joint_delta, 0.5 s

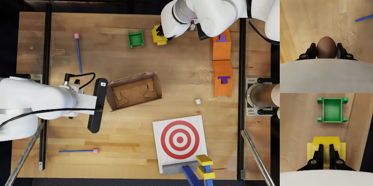R joints -36 10 6 55 23 32 119, 255 -63 118, -6 34 -94, 98 18 1, 10. L joints 10 -30 -16 28 -7 62 10, -26 257 150, 3 10 -99, 99 -16 2, 44. Camera -20 20 860, 3 0 -100, 2 -100 0

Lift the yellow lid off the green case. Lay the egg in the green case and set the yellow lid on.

R481442493428525498458490 L602655574620566458553494
